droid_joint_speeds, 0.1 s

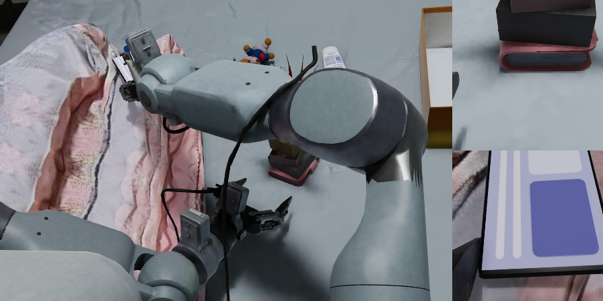R joints -134 -90 93 65 134 -15 20, 714 234 172, 65 51 -56, 58 -81 -6, 72. L joints 146 58 -79 -121 -94 -24 -57, 526 -21 45, 84 -40 -36, -43 -90 0, 101. Camera -18 -202 850, 60 26 -76, 13 -96 -23

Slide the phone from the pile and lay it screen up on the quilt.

[-0.01, 0.00, 0.00, -0.01, -0.01, 0.00, 0.00, 0.46, 0.00, 0.00, 0.00, 0.00, 0.00, 0.00, 0.00, 0.00]
